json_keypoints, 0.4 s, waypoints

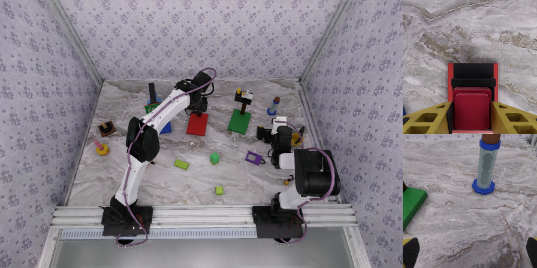R 379 -331 70, 89 -9 -45, -8 -100 4, 93. L 463 20 128, 43 -7 -90, -17 -99 0, 31. Camera -169 -1 957, 50 0 -86, 0 -100 -1
{"right": {"points": [272.2, -320.4, 123.7, 383.7, -275.0, 68.2, 374.4, -387.5, 72.2]}, "left": {"points": [411.7, 27.9, 235.9, 459.2, -5.4, 127.8, 467.7, 44.8, 128.1]}}

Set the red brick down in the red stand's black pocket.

{"right": {"points": [272.2, -320.5, 123.6, 383.8, -275.1, 68.3, 374.3, -387.7, 72.2]}, "left": {"points": [411.8, 27.3, 227.4, 459.2, -0.3, 118.9, 465.8, 38.2, 119.1]}}
